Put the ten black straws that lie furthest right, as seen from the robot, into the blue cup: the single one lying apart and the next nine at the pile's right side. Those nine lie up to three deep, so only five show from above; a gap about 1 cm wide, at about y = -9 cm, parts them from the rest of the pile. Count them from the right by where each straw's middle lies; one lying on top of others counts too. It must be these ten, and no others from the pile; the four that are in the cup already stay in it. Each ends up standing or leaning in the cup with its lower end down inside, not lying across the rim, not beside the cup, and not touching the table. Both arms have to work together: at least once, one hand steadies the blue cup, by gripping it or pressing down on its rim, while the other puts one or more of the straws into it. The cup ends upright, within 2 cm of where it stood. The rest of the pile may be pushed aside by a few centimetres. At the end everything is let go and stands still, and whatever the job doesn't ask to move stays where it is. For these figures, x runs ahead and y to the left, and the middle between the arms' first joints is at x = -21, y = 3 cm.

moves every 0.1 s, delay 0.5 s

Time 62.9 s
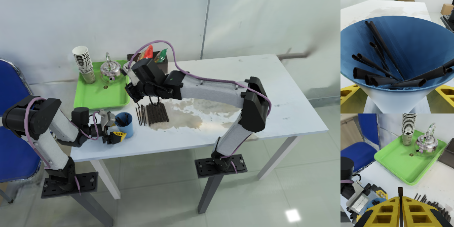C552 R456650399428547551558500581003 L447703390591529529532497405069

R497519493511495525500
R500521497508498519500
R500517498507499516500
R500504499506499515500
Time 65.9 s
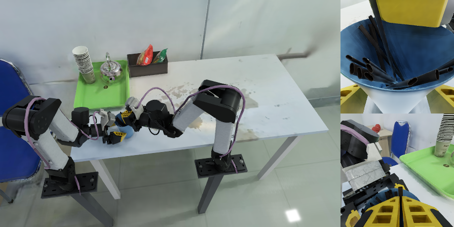C552 R449682392408518536536501593007 L447703390591529530532497405069

R500477502501499503500
R502458505503498506500
R509447510503498505500 L500500500500500500526
R515439515504498506500 L500501501500500500526
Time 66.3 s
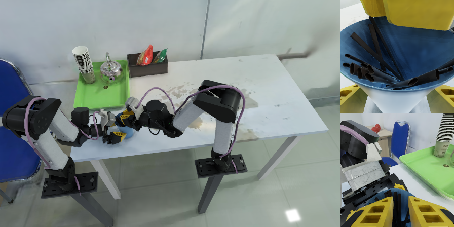C552 R449682392408518536536501593018 L447703390591529529532497405069

R523443520503498504500 L500502501499499500515
R530453520502498501500 L500503501
R534465520500497499500 L491500497
R535471519500496499500 L482498493497498502500
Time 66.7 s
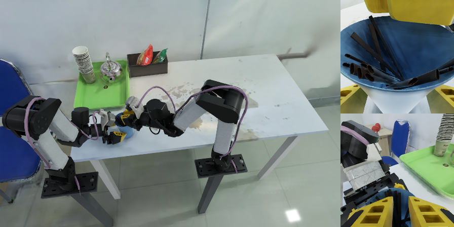C552 R450678393408518535536501593018 L447702390591528529531497405078

R529478515500495499500 L470491490498498502500
R522482510500494499500 L463488488498499503500
R510483501501494500500 L459491480494501504500
R502482496502494502500 L460493474491503504500
